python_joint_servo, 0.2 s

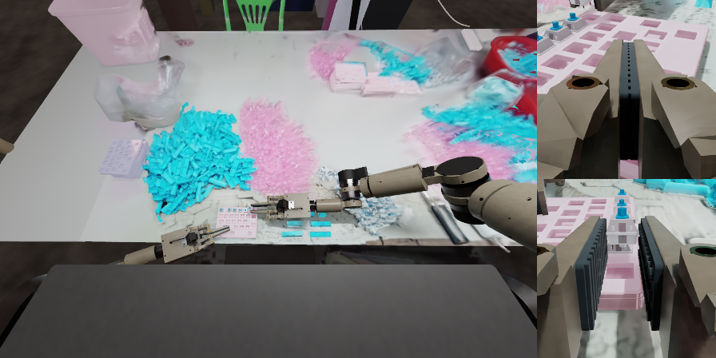R joints -36 85 147 56 -136 -40 8, 338 50 30, 1 98 -18, 100 -1 0, 14. L joints 86 56 -30 -93 15 -19 -23, 269 148 24, 36 -91 -20, -93 -37 0, 0. Base. Head 0 66. Camera 172 2 640, 41 1 -91, 0 -100 -1
right.servo_j([-0.626, 1.486, 2.563, 0.969, -2.371, -0.696, 0.136])
right.gripper.move(0.014)
left.servo_j([1.503, 0.985, -0.517, -1.627, 0.262, -0.339, -0.394])
left.gripper.move(0.000)
base.move(0.000, 0.000, 0.000)
head.move(0.000, 1.150)

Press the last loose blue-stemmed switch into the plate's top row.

right.servo_j([-0.626, 1.485, 2.564, 0.974, -2.378, -0.691, 0.131])
right.gripper.move(0.009)
head.move(0.000, 1.151)
